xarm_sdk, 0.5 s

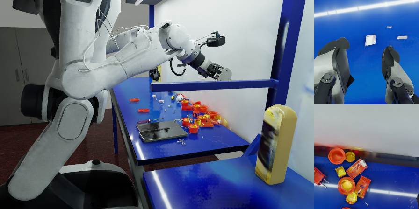R 460 -259 190, 81 8 -59, 12 -99 3, 120. L 358 243 113, 33 -5 -94, -13 -99 1, 35. Camera 29 -947 324, 26 92 -29, 96 -27 1
right.set_servo_cartesian([459.9, -258.9, 189.5, 176.7, -54.0, 9.6])
right.set_gripper_position(850)
left.set_servo_cartesian([358.3, 242.9, 112.7, 179.5, -19.5, -7.3])
left.set_gripper_position(246)

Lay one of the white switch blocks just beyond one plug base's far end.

left.set_servo_cartesian([346.3, 245.2, 41.2, 179.9, -0.4, -6.8])
left.set_gripper_position(239)
